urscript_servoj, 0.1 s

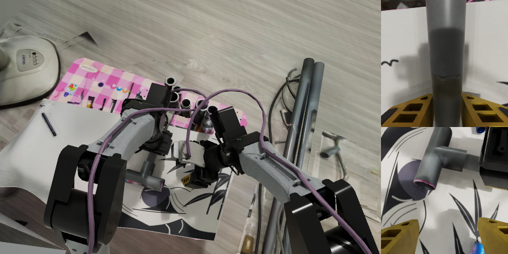R joints 24 106 62 -27 -41 -61, 296 41 67, -5 69 -72, 100 5 -2, 57. L joints -13 114 74 -44 -1 1, 372 131 21, 11 0 -99, -24 -97 -3, 24. Camera 63 29 828, 42 1 -91, 4 -100 1
servoj([0.4225, 1.8497, 1.0816, -0.4771, -0.7100, -1.0702]) # right
rq_move(100) # right
servoj([-0.2208, 1.9968, 1.2995, -0.7679, -0.0241, 0.0231]) # left
rq_move(191) # left

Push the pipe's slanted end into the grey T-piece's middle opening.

rq_move(98) # right
servoj([-0.2249, 1.9955, 1.2930, -0.7620, -0.0225, 0.0543]) # left
rq_move(255) # left
